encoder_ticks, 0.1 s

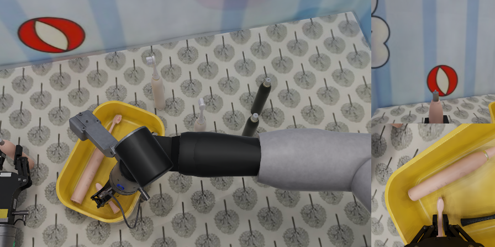R joints 53 -2 -81 -74 128 38 -61, 321 209 28, 0 37 -93, 43 -84 -33, 8. L joints -37 70 106 -85 -60 -67 26, 430 373 96, 98 -19 3, -19 -98 0, 24. Camera 126 87 837, 37 -8 -93, -20 -98 0
2649,2023,1127,1203,3499,2486,1358,8,1623,2841,3255,1080,1371,1287,2346,24

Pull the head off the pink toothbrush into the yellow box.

2661,2023,1108,1208,3507,2477,1370,0,1625,2839,3254,1082,1370,1285,2346,0
